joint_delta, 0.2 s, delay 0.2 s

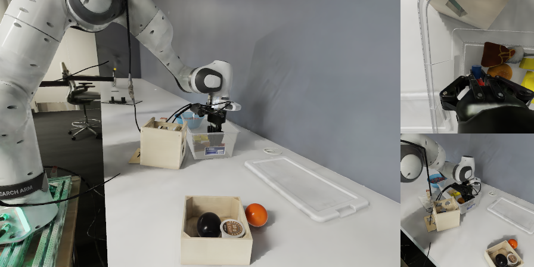R joints 13 28 -7 -103 -1 125 17, 621 61 21, -10 -8 -99, 14 99 -9, 27. Camera 225 -662 366, 40 86 -32, 91 -41 3

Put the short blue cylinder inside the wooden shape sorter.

R500463499492499472495473
